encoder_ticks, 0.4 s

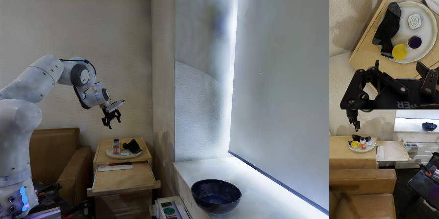R joints 19 48 14 -76 -36 136 -39, 739 356 323, 40 -8 -91, -92 2 -40, 88. Camera -202 -839 644, 78 61 -13, 61 -79 2
2264,2591,2206,1188,1639,3600,1600,88

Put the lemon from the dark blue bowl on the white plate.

2264,2590,2206,1173,1640,3600,1604,89
